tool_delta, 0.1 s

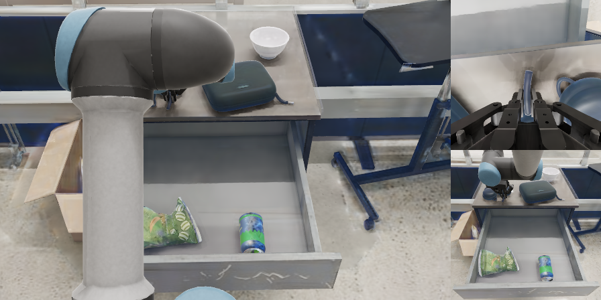R -159 798 1054, 2 96 27, -100 0 8, 9. Camera 829, 0 69 72, 100 0 0

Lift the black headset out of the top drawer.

R500500500500500500523
